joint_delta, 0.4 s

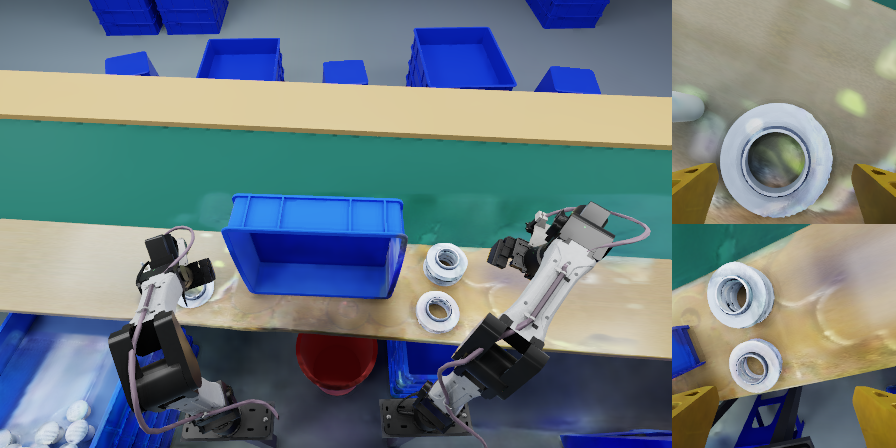R joints -44 94 101 -85 -16 -18, 263 -423 237, 33 6 -94, -38 -90 -20, 82. L joints 23 89 53 -24 2 2, 339 369 74, 47 16 -87, 35 -94 1, 83. Camera -116 -24 974, 57 -1 -82, -2 -100 -1

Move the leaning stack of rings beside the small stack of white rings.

R338401471494391388500 L503502491507489492499
